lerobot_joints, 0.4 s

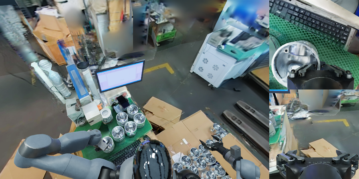R joints -128 51 108 122 50 -35 -51, 299 -451 255, 75 30 -59, 37 -93 -1, 103. L joints 75 32 -8 -135 -7 10 40, 219 339 65, 0 0 -100, -85 52 0, 9. Camera -58 54 1234, 63 4 -78, 6 -100 0
{"right_j1.pos": -128.4, "right_j2.pos": 51.4, "right_j3.pos": 107.9, "right_j4.pos": 122.3, "right_j5.pos": 50.4, "right_j6.pos": -34.5, "right_j7.pos": -50.6, "right_grip.pos": 100, "left_j1.pos": 75.4, "left_j2.pos": 31.6, "left_j3.pos": -8.1, "left_j4.pos": -134.7, "left_j5.pos": -7.1, "left_j6.pos": 9.6, "left_j7.pos": 39.8, "left_grip.pos": 8}

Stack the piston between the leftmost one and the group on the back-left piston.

{"right_j1.pos": -128.4, "right_j2.pos": 51.4, "right_j3.pos": 107.9, "right_j4.pos": 122.3, "right_j5.pos": 50.4, "right_j6.pos": -34.5, "right_j7.pos": -50.6, "right_grip.pos": 100, "left_j1.pos": 64.6, "left_j2.pos": 38.3, "left_j3.pos": -5.0, "left_j4.pos": -137.2, "left_j5.pos": -13.6, "left_j6.pos": 4.1, "left_j7.pos": 42.1, "left_grip.pos": 0}
